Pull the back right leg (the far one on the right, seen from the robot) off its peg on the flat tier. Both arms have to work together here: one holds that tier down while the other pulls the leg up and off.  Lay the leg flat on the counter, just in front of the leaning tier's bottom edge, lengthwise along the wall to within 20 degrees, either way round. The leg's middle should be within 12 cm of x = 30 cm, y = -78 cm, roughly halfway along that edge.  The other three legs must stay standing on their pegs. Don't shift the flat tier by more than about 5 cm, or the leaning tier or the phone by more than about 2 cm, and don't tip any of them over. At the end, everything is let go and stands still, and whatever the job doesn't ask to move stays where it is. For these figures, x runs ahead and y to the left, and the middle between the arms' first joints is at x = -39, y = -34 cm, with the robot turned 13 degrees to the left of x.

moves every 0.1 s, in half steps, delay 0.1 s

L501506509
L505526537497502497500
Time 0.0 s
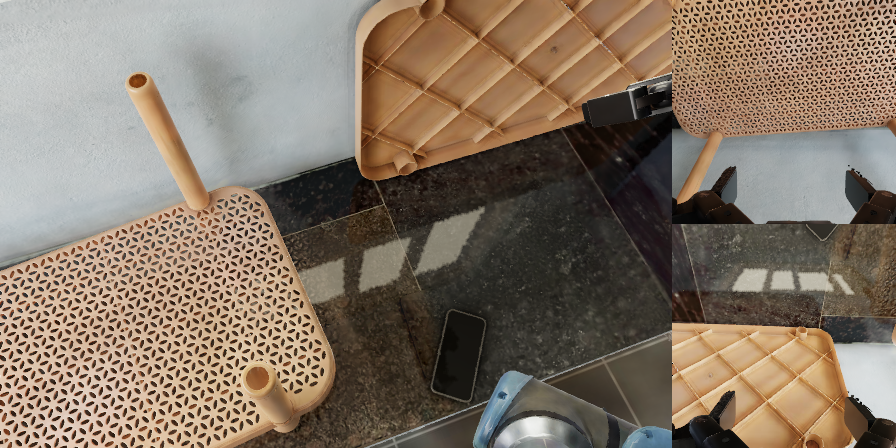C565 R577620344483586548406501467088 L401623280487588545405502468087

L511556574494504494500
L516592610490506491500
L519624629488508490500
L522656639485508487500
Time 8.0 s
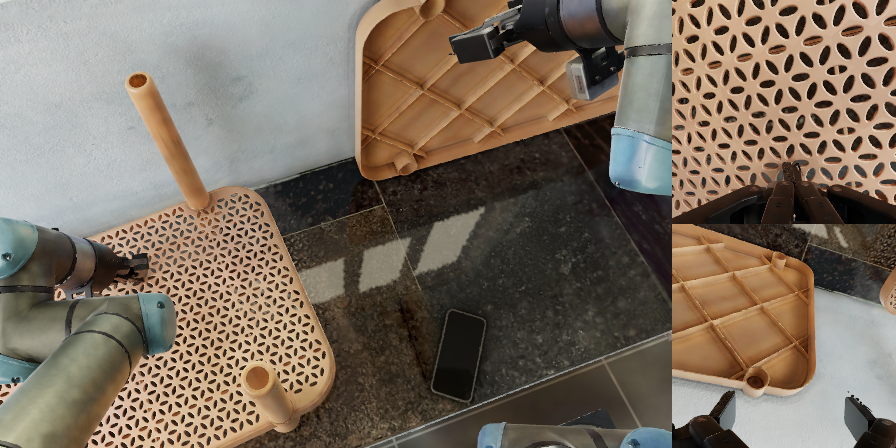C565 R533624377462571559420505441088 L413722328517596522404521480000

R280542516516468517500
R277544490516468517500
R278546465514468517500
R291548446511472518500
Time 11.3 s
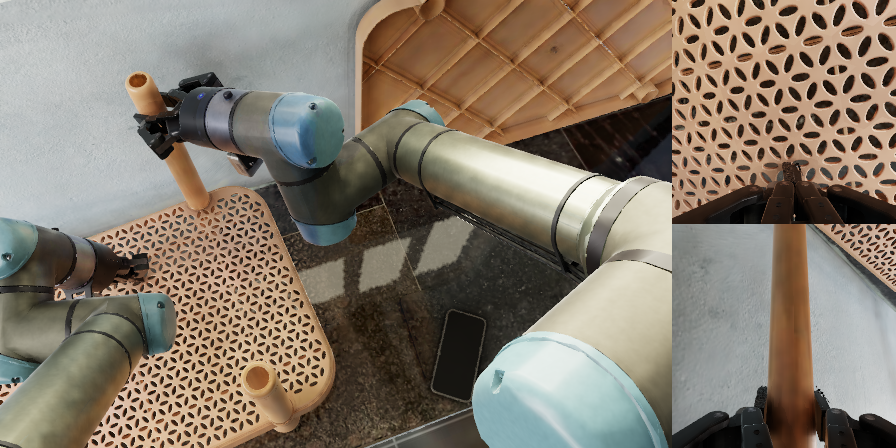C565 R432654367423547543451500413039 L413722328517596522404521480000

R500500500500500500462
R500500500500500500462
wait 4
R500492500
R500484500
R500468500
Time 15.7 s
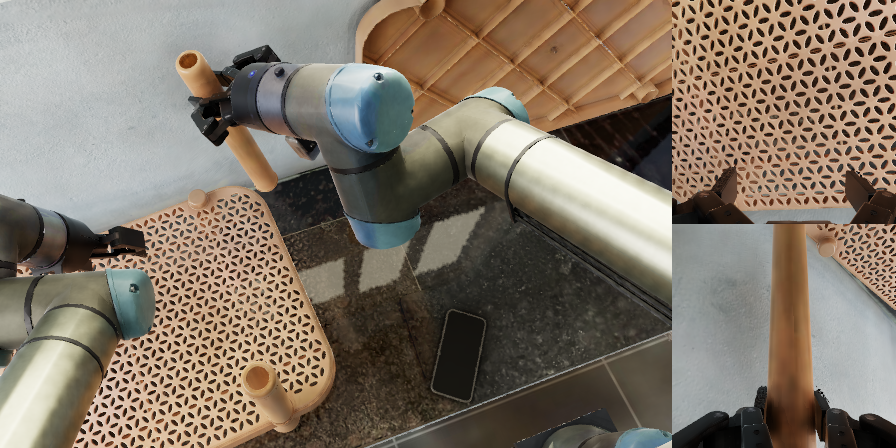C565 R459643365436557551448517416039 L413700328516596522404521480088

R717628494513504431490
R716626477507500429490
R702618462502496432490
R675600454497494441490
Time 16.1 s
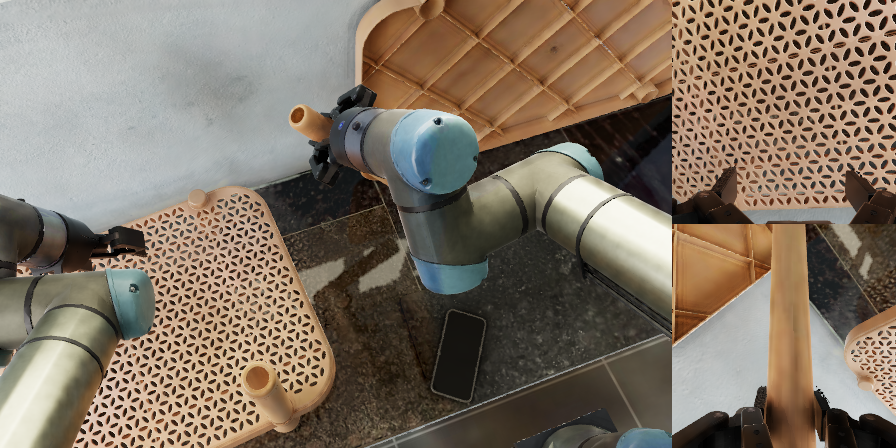C565 R503669362470576557463546419039 L413700328516596522404521480088

R637578456498494453490
R587548470496496472490
R538522485498498487490
R508506496
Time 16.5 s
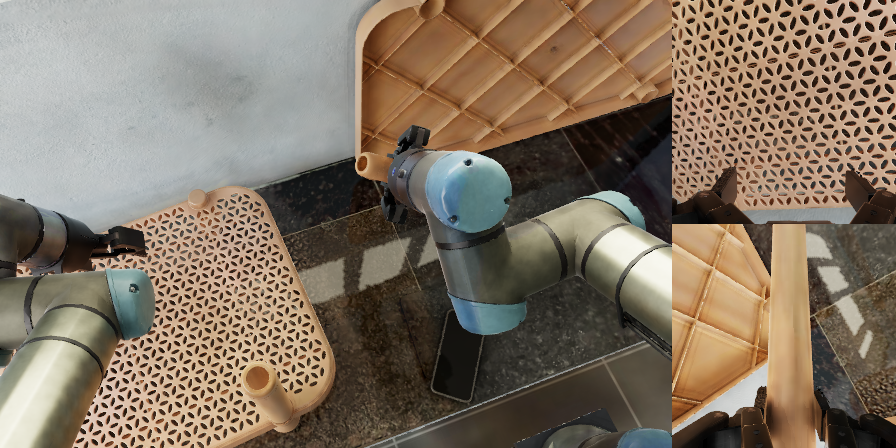C565 R522679356486582555476551417039 L413700328516596522404521480088

hold
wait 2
R506508508499500496490
R527530534498498487490
R556564570494494471490
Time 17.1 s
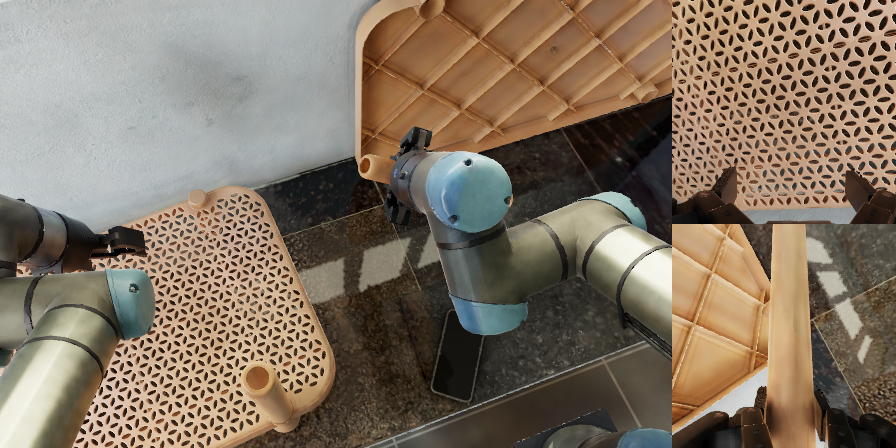C565 R522680357487583555477551417039 L413700328516596522404521480088

R591600599488492459490
R618630614482488449490
R645654614476484442490
R664672605468480440490
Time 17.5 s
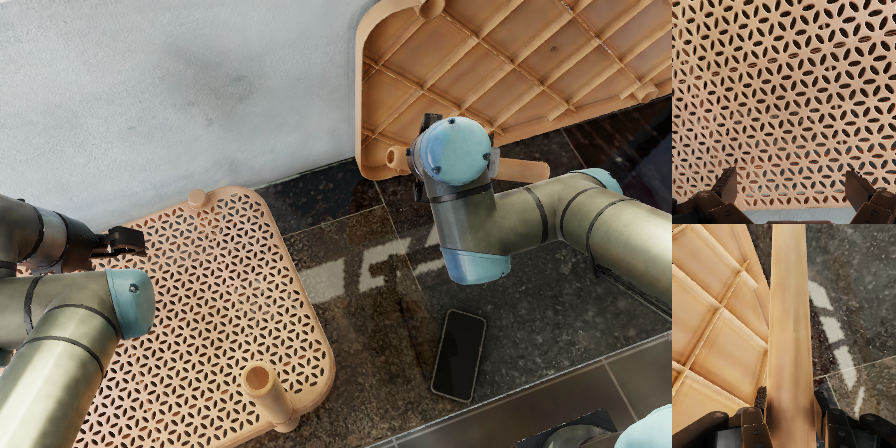C565 R539699374507588548495548412039 L413700328516596522404521480088

R675682585461478442490
R675682562457478449490
R665672536457478455490
R643650517461482465490
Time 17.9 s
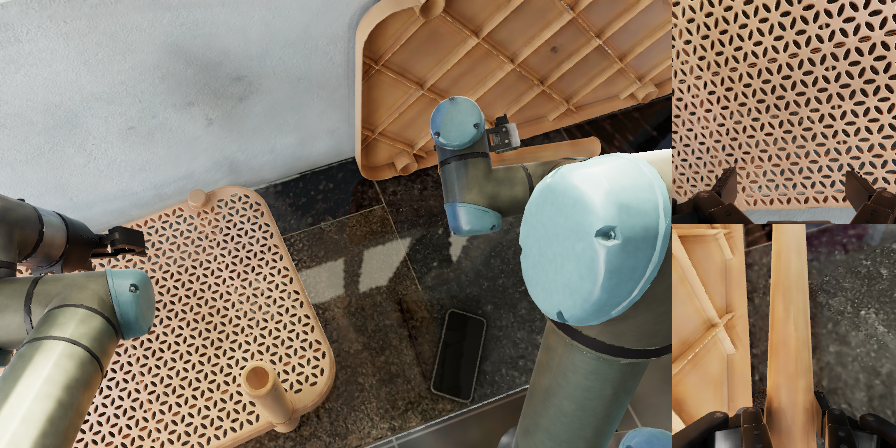C565 R570731389533590529521523405039 L413700328516596522404521480088

R612618503466484475490
R571576499478490485490
R532534497490496493490
R509510499
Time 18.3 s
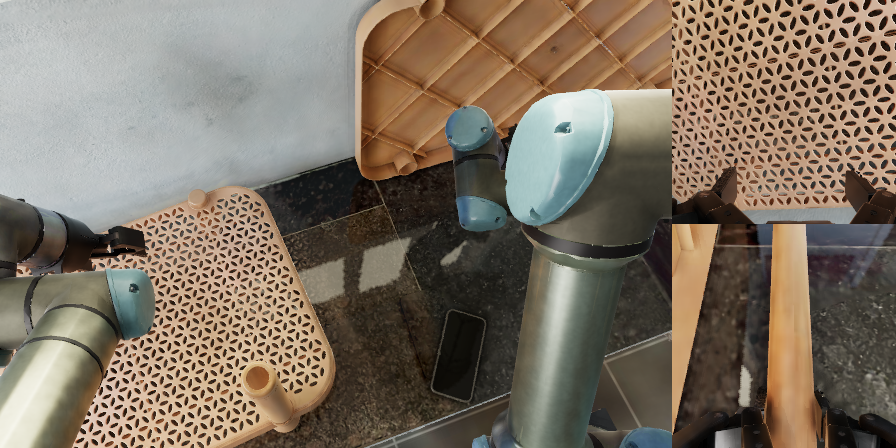C565 R589751390545588515532500405039 L413700328516596522404521480088

hold
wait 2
R500502500
R500504500
hold
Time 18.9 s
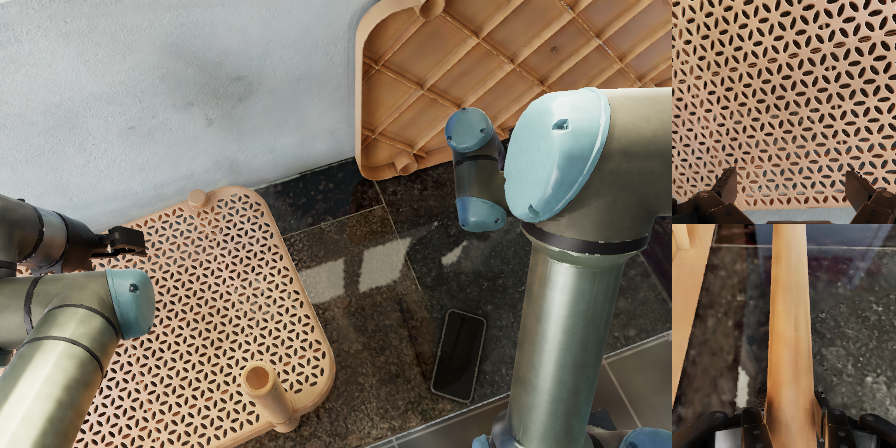C565 R589751390545588515531500405039 L413700328516596522404521480088

R500504500
R499504502
hold
R500504500
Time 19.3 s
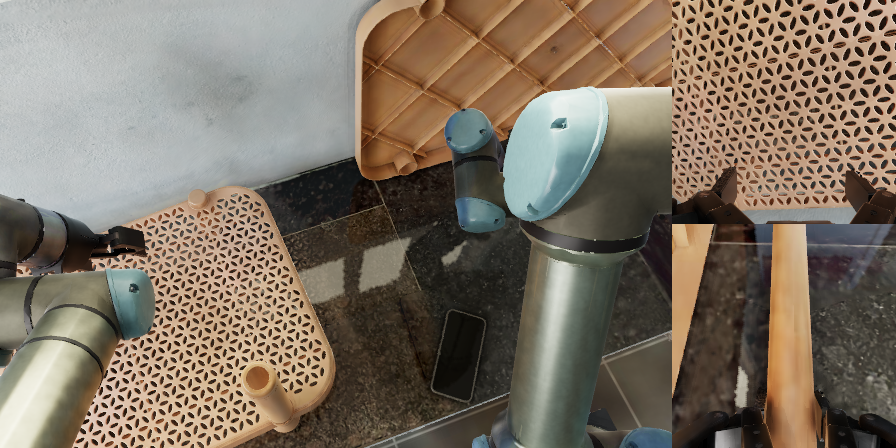C565 R589752390545588515531500405039 L413700328516596522404521480088

R500504500
hold
hold
R500502500
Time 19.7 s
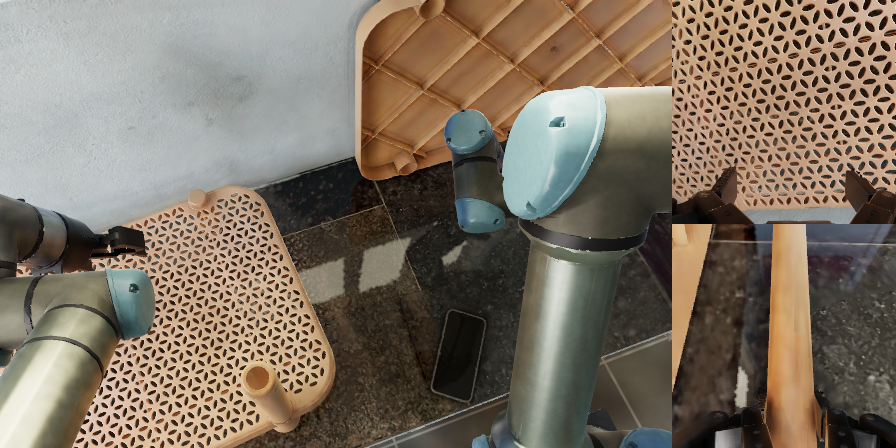C565 R589753390545588515531500405039 L413700328516596522404521480088

R500504500
R500506500
R500506500
R500504500
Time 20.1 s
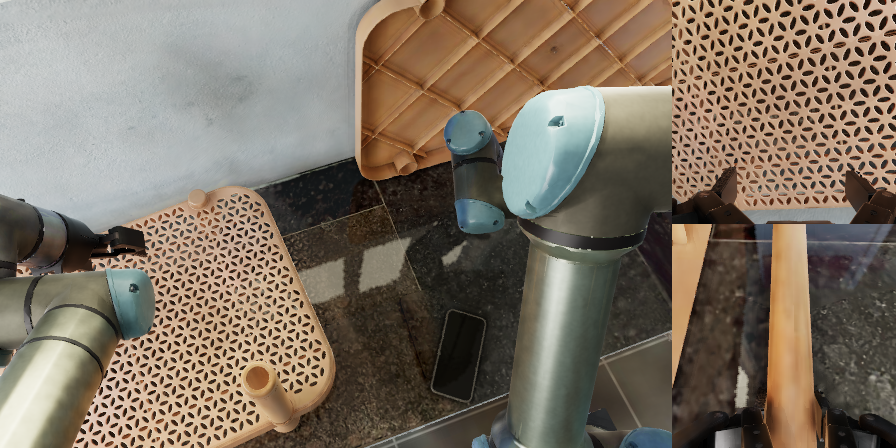C565 R589753390546588515531500405039 L413700328516596522404521480088

R500500500
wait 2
R500498500
R500496500
R500494500
R500494500
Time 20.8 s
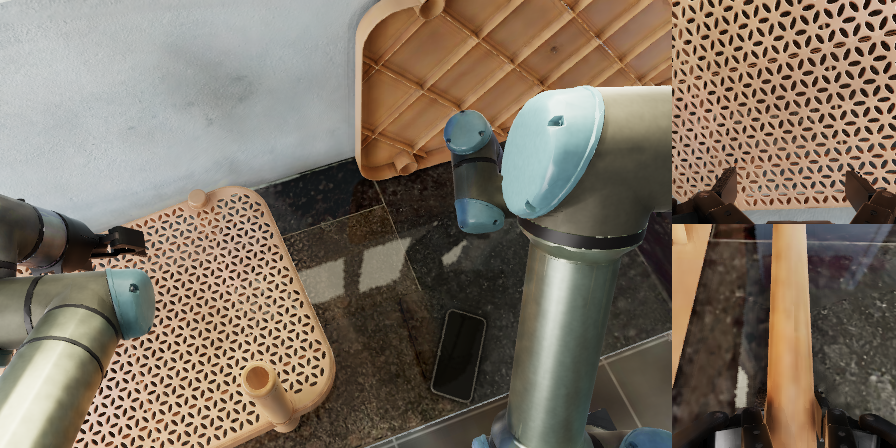C565 R589753390546588515531500405039 L413700328516596522404521480088

R500496500500500500519
R500498500500500500519
R500498500500500500519
R500498500502500501513
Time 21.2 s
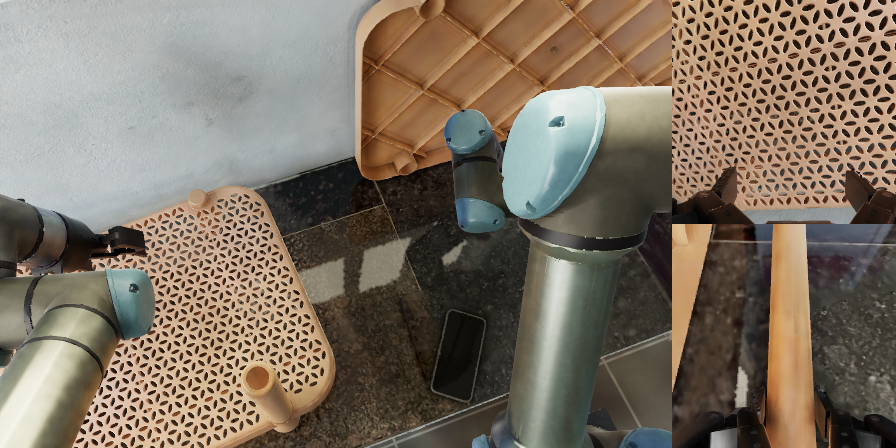C565 R589753390546588515531500405050 L413700328516596522404521480088

hold
hold
hold
hold
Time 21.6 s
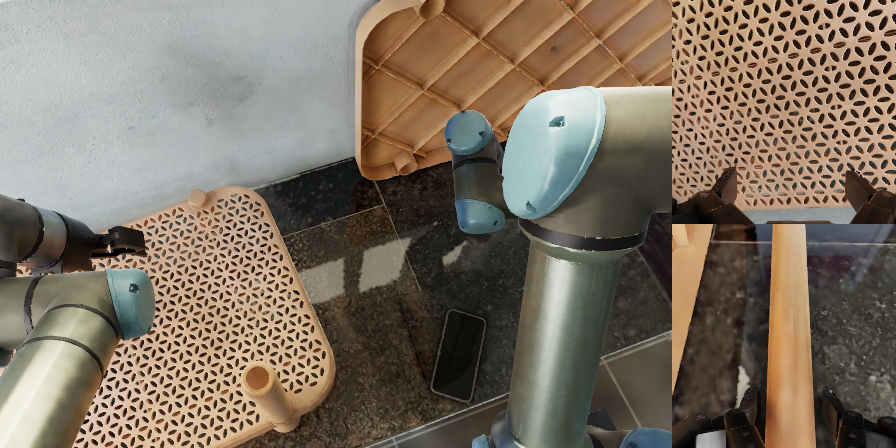C565 R589753390545588515531500405057 L413700328516596522404521480088

hold
hold
hold
R500480500500500500513
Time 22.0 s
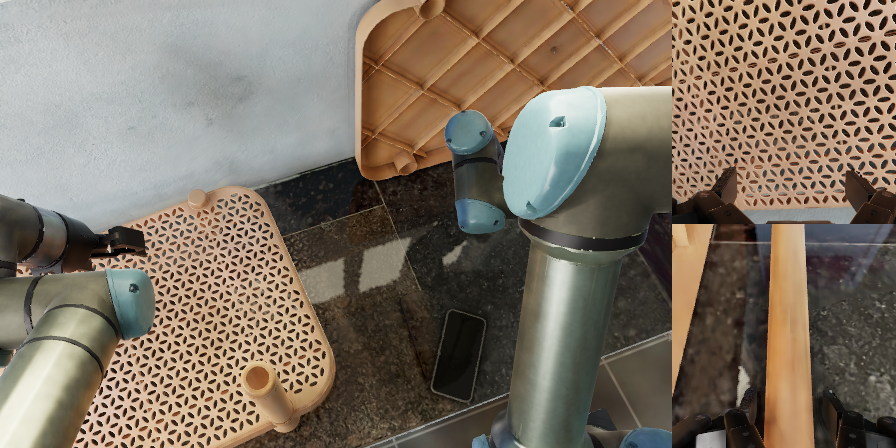C565 R589753390545588515531501405057 L413700328516596522404521480088

R500460500500500500513
R500424500498500499513
R500406500
R498384487500500500518
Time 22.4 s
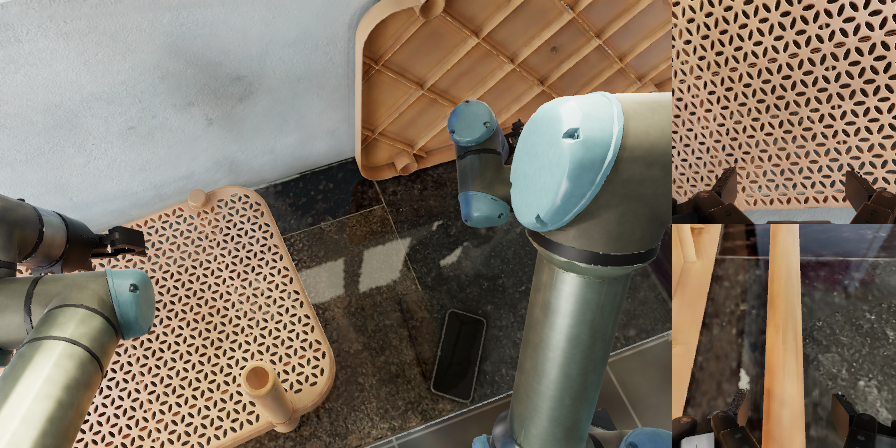C565 R589741390545588515531500405070 L413700328516596522404521480088

R494380471502500501518
R494392465500500500517
R495410469
R496452484
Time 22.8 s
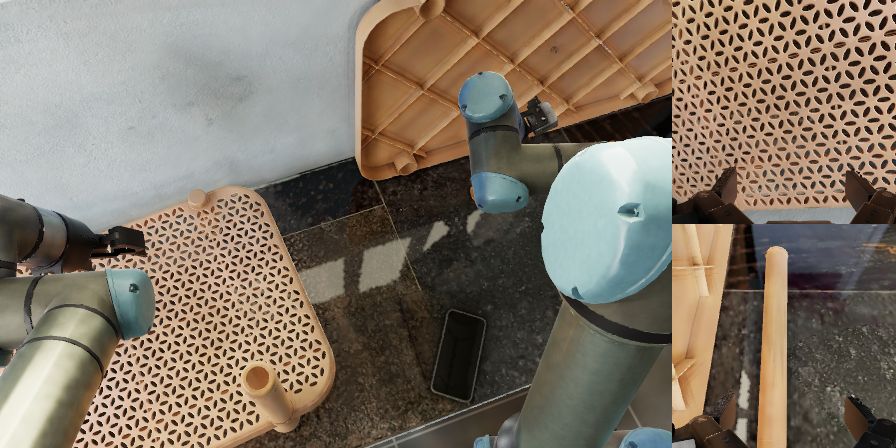C565 R589723386545588515531500405088 L413700328516596522404521480088

R497480491
hold
hold
hold
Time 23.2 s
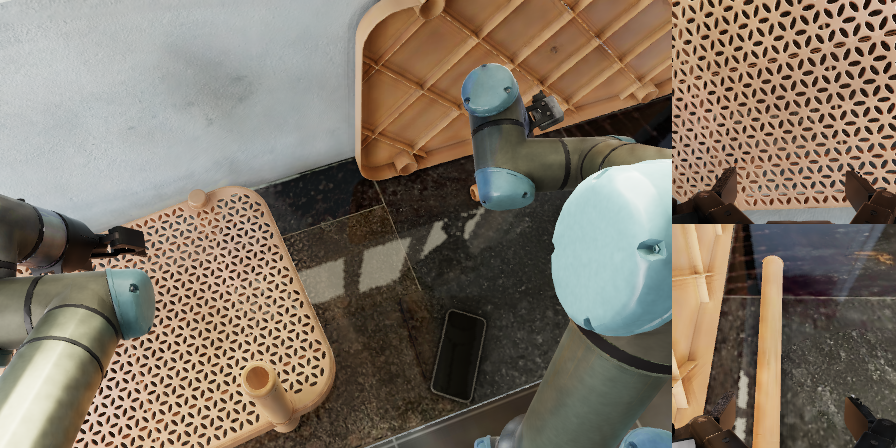C565 R588719384545588515531500405088 L413700328516596522404521480088

hold
hold
hold
hold
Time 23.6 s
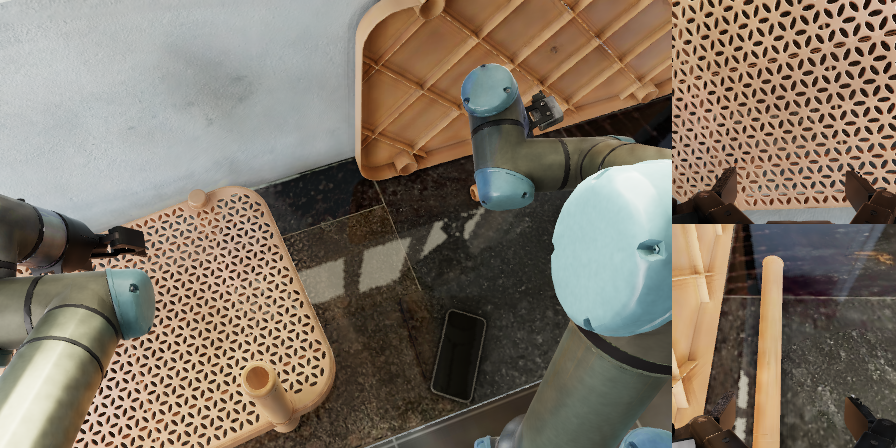C565 R588719384545588515531500405088 L413700328516596522404521480088

hold
hold
hold
hold
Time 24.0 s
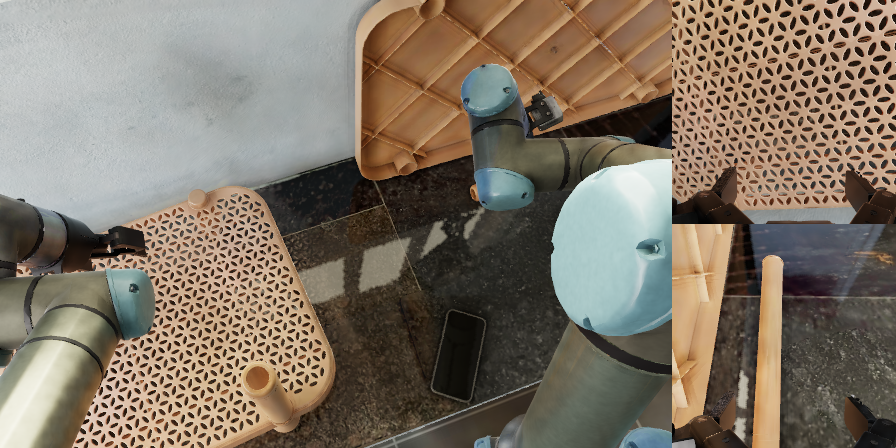C565 R588719384545588515531500405088 L413700328516596522404521480088

hold
hold
hold
hold
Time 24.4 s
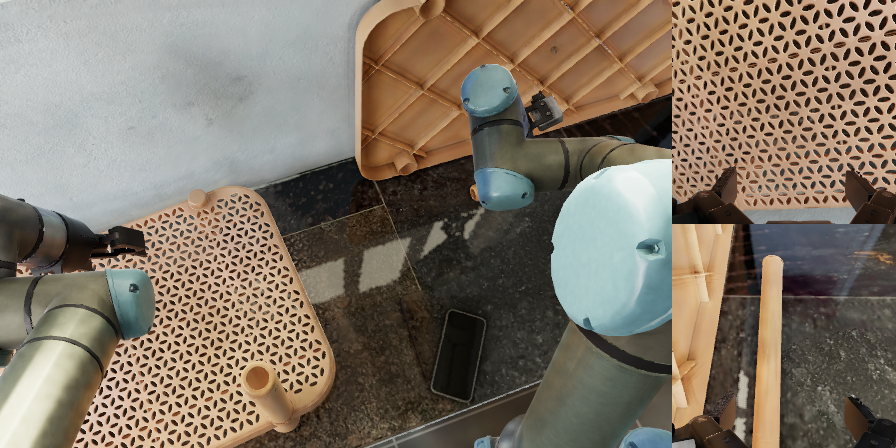C565 R588719384545588515531500405088 L413700328516596522404521480088

done
